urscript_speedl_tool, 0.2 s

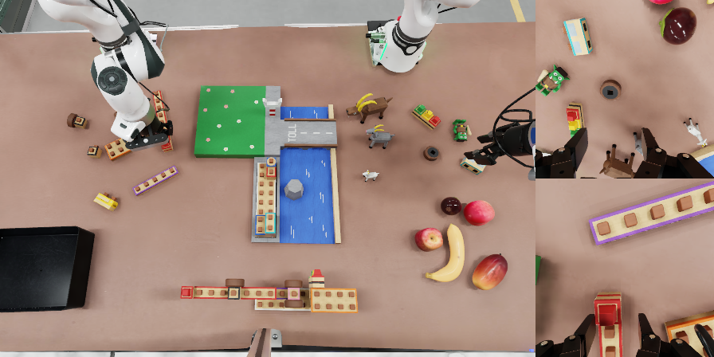R -389 986 486, -3 100 2, -96 -2 -28, 48. L 576 838 384, -22 93 29, -69 6 -72, 61. Camera 1047, -2 94 33, 100 2 0

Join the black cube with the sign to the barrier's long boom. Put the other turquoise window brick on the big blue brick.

speedl(in_tool([-0.048, 0.095, -0.033, -0.04, -0.09, 0.15]), a=5) # right
rq_move(117) # right
speedl(in_tool([0.108, -0.069, 0.038, -0.10, -0.11, -0.08]), a=5) # left
rq_move(83) # left
